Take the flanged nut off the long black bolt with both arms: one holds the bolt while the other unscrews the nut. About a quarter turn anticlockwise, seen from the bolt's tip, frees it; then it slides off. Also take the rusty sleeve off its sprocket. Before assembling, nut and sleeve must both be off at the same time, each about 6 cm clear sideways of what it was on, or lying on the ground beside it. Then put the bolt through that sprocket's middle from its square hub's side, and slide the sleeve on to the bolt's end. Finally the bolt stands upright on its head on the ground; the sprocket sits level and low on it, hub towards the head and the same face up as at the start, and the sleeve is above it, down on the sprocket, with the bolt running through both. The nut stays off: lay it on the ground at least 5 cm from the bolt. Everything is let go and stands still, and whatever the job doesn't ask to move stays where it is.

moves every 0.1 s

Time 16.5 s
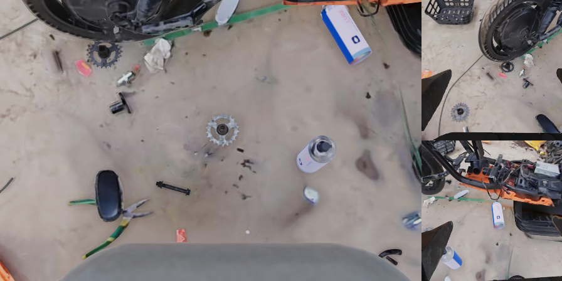C578 R611663302467557576591498541102e610636160 L389666300529558576593500464102e397635157

R487506500501500507460 L507510501502494492460
R473512500501500513460 L515520501504487483460
R466517500500501517460e493493492 L522529500504484478460e534512481
R463517500500501518463e495486491 L524530500504483478463e533505481
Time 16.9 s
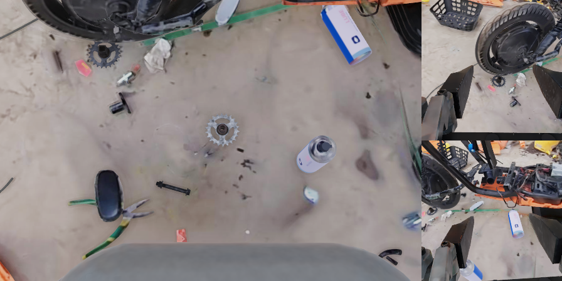C578 R601667303458548577590514540055e608637158 L394673301526546585596480482056e406641153

R464523496497502518475 L525536495500483478475
R464521496497503518487 L527535495499482477486
R465518497497503518500e496493495 L529536495498483476500e530503488
R465517497496503519500e501487497 L532538494496483476500e522494489
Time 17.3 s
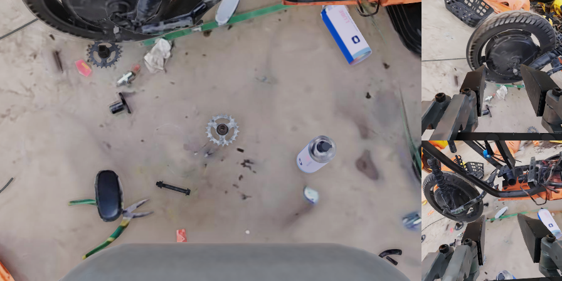C578 R588674302450539578585539535036e606635156 L403688299516541590586449508036e420645147

R466521494493503517500 L533546489491485477500
R466520495493504517500 L537545490490487477500
R467518496493504516500 L537545491489488479500e504500499
R468517497493503514500e508491503 L538545492488490481500e491496501
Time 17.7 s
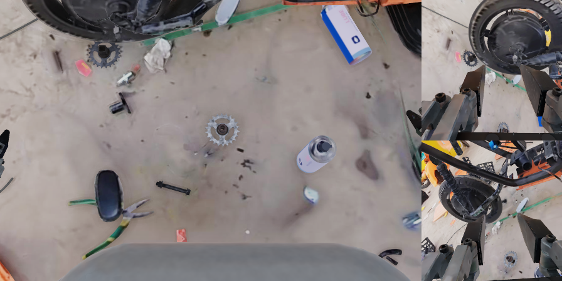C578 R575682301447534577576560525036e605634155 L416707295512550586562429533036e426646146

R469515497494502512500e513487506 L540548490486493483500
R469519494492500510500 L539546492486494485500
R470518495492500509500 L538544494486495486500e486516511
R470517497492500508500 L538543495486496487500e482517514
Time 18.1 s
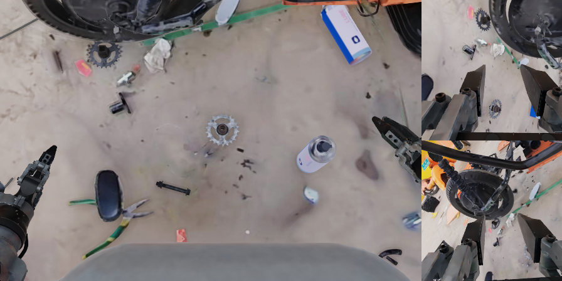C578 R564689299443535575567572517036e609632158 L431726292516564575542426553036e424651149

R468516498492499507500e517498514 L538545494485498490500
R467516498492498506500e521497518 L538544496485498490500
R465519496491496504500 L537543497485498491500
R465520496491496502500 L536543498485498493500e495533525
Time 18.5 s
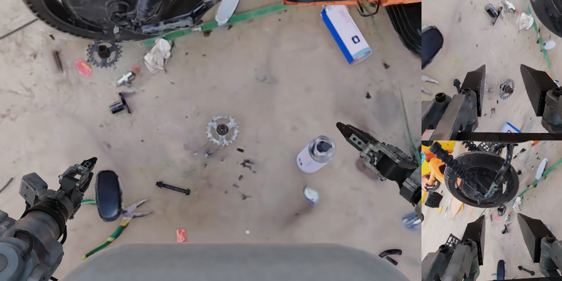C578 R552697298439540569562578508036e617633165 L445745289523577560530436570036e422663157

R463519497491495501500 L537543498485499494500e495534529
R462519496490495501500 L537543497485500495500
R463518497491494499500e527507538 L533539498485499496500
R463517496491493498500e528507544 L531536498486499496500
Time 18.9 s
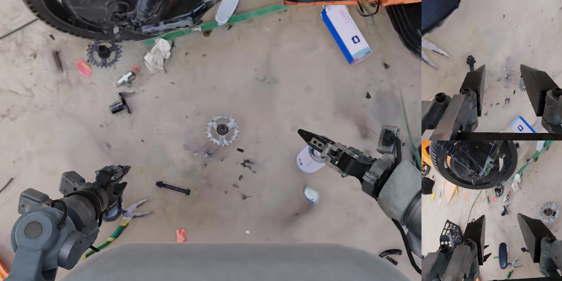C578 R538706297436550558562578501036e625637177 L459762287528586542525451584036e423676168

R466517496492493497500 L527531499487500497500e499525531
R468516497492494497500 L524530497487500499500e495522531
R471514497492495497500 L519526497489501500500
R472512497494494497500 L519523496490501499500
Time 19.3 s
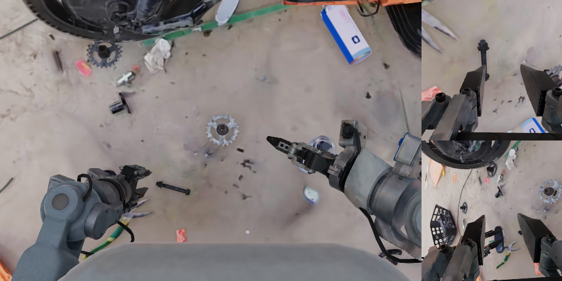C578 R526713295435560546566575497036e631644192 L468773286529592526525466591036e424685180

R475511497494494496500e503522532 L515520496491500500500
R478511498494495496500e500523530 L513517496491500500500e496511523
R479510499495495496500 L512516495491501501500e492510524
R479510498495495497500 L509516496492502502500
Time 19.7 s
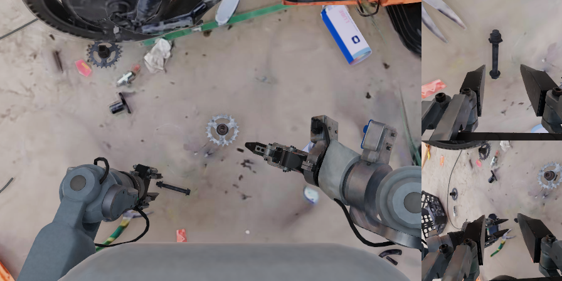C578 R518718294436568536572570495036e630654203 L473780284529595514525478594036e424690188

R480509499495496497500 L511515496492501501500
R482509499495496497500e493521527 L510514496492500500500
R488504500498498499500e499508520 L507508498496500500500e493503514
R497501502 L502503499e489499507
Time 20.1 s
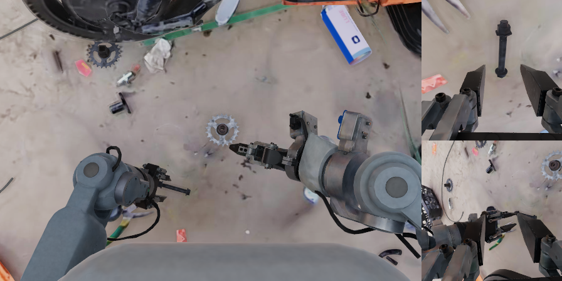C578 R512721293437572530574567494036e627662210 L476784283529596506525486596036e425693194

hold
hold
hold
hold
L508510501500500500489
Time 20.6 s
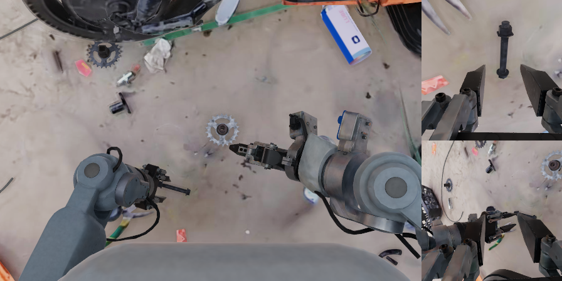C578 R512721293437572530574567494036e627662210 L476785283528596507526486596035e424693195

L516520501500500500489
L519524499499500500486
L516522498499500500492e500504513
L510518500500500500495e493502513
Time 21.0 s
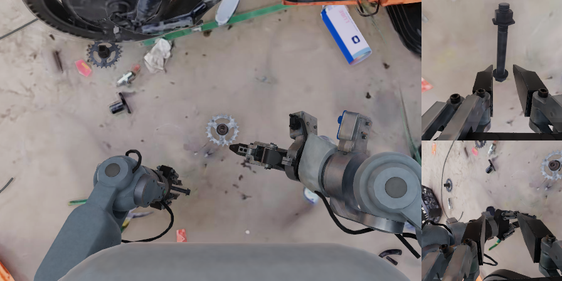C578 R512721293437572530574567494036e627662210 L483793283529596507525486596021e427695198

L504515499
L501508499499501500480
L501503499499500500481
L501500501500500500489
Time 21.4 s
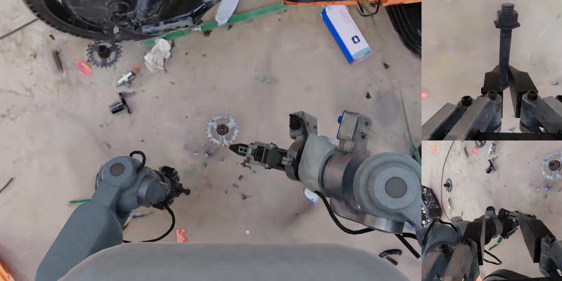C578 R512721293437572530574567494036e627662210 L484796283528596506526486596009e425695201

L501500499500500500493e494499503
L500500499500500500493e494499503
L499500500500501500493
R493508503 L498484503
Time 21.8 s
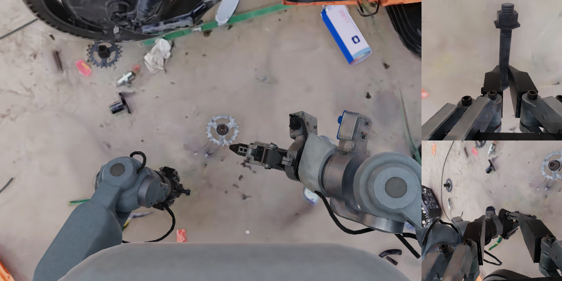C578 R512722294437572530574567494036e627663210 L483795283528596505526487596009e424695201

R486515506 L497469506
R481519507 L498461511502502500493
R481519508e488518518 L497461511504504501493
R481520508e490516520 L496471512507511503493
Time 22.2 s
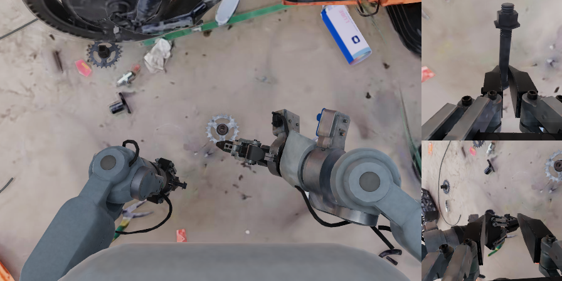C578 R506729297438572530574567494036e621671214 L482782286527596507531484594009e419693202

R480520508 L496481512510516505493e478494511
R479519507 L496490510511521506493
R480519508 L497494510513524507493
R481520508e486514517 L497497510514525508493
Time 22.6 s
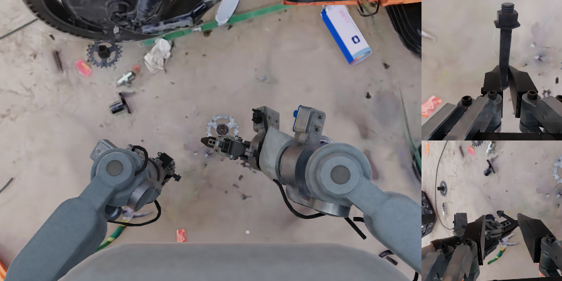C578 R498738300437572530574567494036e615678218 L479778291521596517560474576009e410690206

R480520508e487513518 L498497509513525507493
R481520508 L498497509513525507493
R479519508 L497497510513525508493
R480519508 L498497508512525508493e483491507
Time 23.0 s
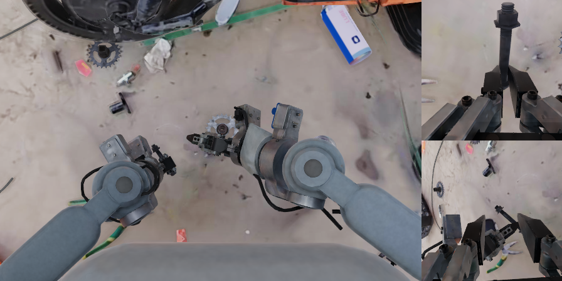C578 R491746303438572530574567494036e609683224 L477777295518594528585471543009e401686211

R480519508 L497497509513525507493e483490506
R481520508e485511516 L496498509513524507493
R480520508e485510517 L495499508512524508493
R482518508 L497498508513525508493
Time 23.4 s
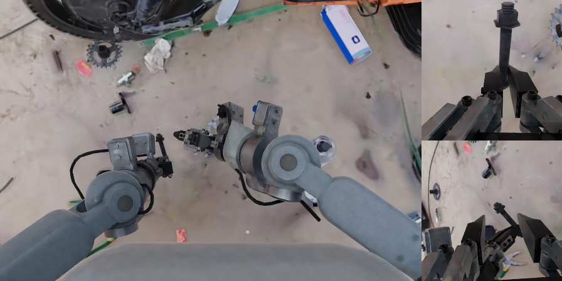C578 R484754307437572530574567494036e603688228 L476776300520589540597476505009e394681215

R483516507 L496499508513525508493
R490509504 L495500507512524508493
R496502501 L494500509512524508493
R498499501 L494500509512524508493
